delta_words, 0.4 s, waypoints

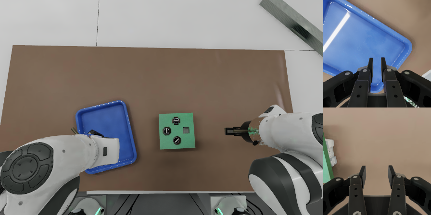R 314 586 -9, 1 100 0, 100 -1 -1, 41. L -190 561 -58, 1 100 0, 70 -1 -71, 16. Camera 751, 2 99 15, 100 -2 0

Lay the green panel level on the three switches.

done
